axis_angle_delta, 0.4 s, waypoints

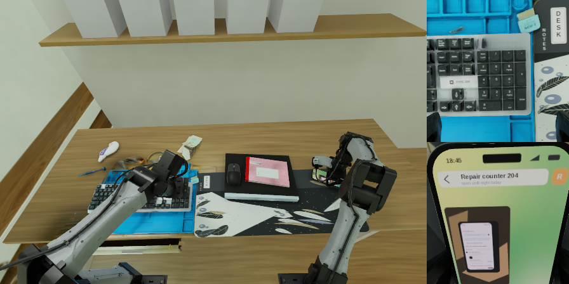R 406 -511 18, -5 2 -100, 91 -41 -5, 74. L 286 176 166, 42 0 -91, -1 -100 -1, 83. Camera -51 12 806, 66 1 -75, -1 -100 -2

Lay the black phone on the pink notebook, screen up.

right position: 1.0 5.0 8.0; rotation: -0.51 -0.85 -0.11 1.9; gripper: 6.3
left position: 0.0 0.0 -0.1; rotation: -0.57 -0.36 -0.74 0.3; gripper: 8.4
